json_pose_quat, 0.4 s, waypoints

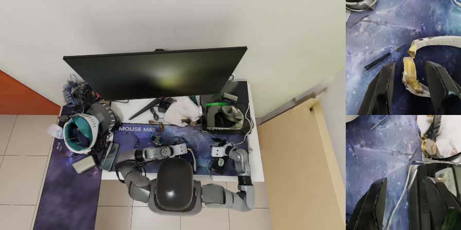R 238 -194 99, 43 58 -69, 85 -2 52, 39. L 197 -40 65, 23 -69 -68, -97 -24 -8, 33. Camera 76 24 1013, 32 1 -95, 6 -100 1
{"right": {"position": [0.238, -0.194, 0.099], "rotation": [0.026, -0.595, -0.700, -0.394], "gripper": 0.039}, "left": {"position": [0.197, -0.040, 0.065], "rotation": [0.215, 0.712, -0.579, 0.334], "gripper": 0.033}}

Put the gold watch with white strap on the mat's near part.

{"right": {"gripper": 0.040}, "left": {"position": [0.216, -0.052, 0.067], "rotation": [0.269, 0.565, -0.722, 0.295], "gripper": 0.034}}
